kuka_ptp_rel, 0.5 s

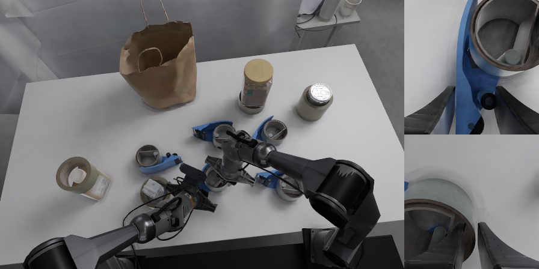R joints 58 110 -68 13 58 71, 222 -45 44, -15 10 -98, -59 -81 1, 12. L joints -60 86 -36 43 21 -65, 203 53 54, 42 -27 -86, -54 -84 0, 34. Camera 15 14 871, 42 1 -91, -11 -99 -6

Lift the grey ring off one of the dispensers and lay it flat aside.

R: PTP_REL {A1 -0.02, A2 0.05, A3 0.15, A4 0.20, A5 -0.14, A6 -0.16}
R: GRIP(9.1)
L: GRIP(19.7)
